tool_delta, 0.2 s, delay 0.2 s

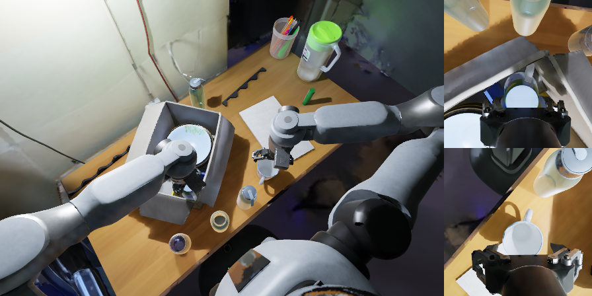R 181 842 287, 0 100 0, -99 0 17, 102. L -122 852 209, -1 100 2, -70 1 -71, 68. Camera 963, 0 92 39, 100 0 0

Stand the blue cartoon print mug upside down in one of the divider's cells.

R500500500500500500499 L500500515500500500459
